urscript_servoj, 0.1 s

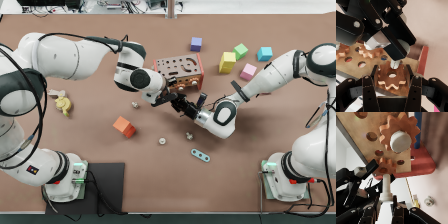R joints -16 73 57 -136 150 112 -128, 337 28 121, 55 84 2, -18 15 -97, 25. L joints -27 21 -22 -127 69 166 53, 398 30 120, 39 -27 -88, -22 90 -38, 51. Camera -87 27 1040, 35 0 -94, 0 -100 0
servoj([-0.2870, 1.2732, 1.0018, -2.3771, 2.6134, 1.9470, -2.2322]) # right
rq_move(182) # right
servoj([-0.4727, 0.3673, -0.3780, -2.2095, 1.1965, 2.9006, 0.9247]) # left
rq_move(107) # left

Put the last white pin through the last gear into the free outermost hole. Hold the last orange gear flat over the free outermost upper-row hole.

servoj([-0.2878, 1.2882, 1.0067, -2.3683, 2.6139, 1.9325, -2.2248]) # right
rq_move(254) # right
servoj([-0.4662, 0.3773, -0.3812, -2.2026, 1.1841, 2.9030, 0.9474]) # left
rq_move(224) # left
